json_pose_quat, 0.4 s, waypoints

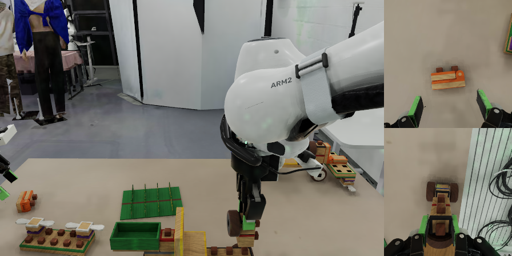R 351 -137 144, 0 0 -100, -100 -3 0, 31. L 583 478 62, 14 -48 -86, -96 -26 -1, 81. Camera -138 -20 528, 93 -1 -36, -1 -100 0
{"right": {"position": [0.351, -0.137, 0.144], "rotation": [0.001, -0.719, 0.695, -0.002], "gripper": 0.031}, "left": {"position": [0.583, 0.478, 0.062], "rotation": [0.156, 0.767, -0.586, 0.209], "gripper": 0.081}}

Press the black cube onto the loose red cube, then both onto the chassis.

{"right": {"position": [0.348, -0.138, 0.139], "rotation": [0.002, -0.715, 0.699, -0.001], "gripper": 0.000}, "left": {"position": [0.584, 0.478, 0.062], "rotation": [0.156, 0.766, -0.587, 0.208]}}
